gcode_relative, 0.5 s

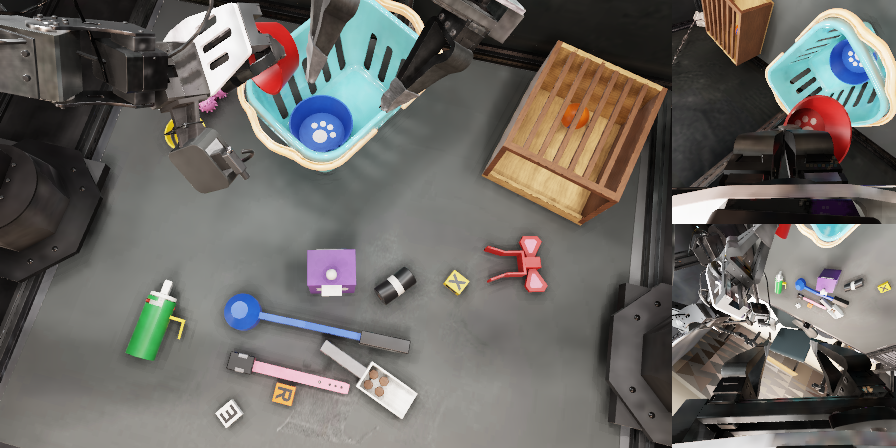R 90 10 372, -54 39 -74, 12 -84 -53, 70. L 172 108 273, 61 -48 -63, -12 73 -67, 2. Camera -115 -29 700, 28 8 -96, 24 -97 -1

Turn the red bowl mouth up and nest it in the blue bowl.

T1 G91 G1 X15.9 Y-16.6 Z-24.1 A-2.7 B-27.8 C24.7 S71.0
T2 G91 G1 X66.9 Y-1.1 Z-41.6 A14.1 B28.9 C25.6 S0.0
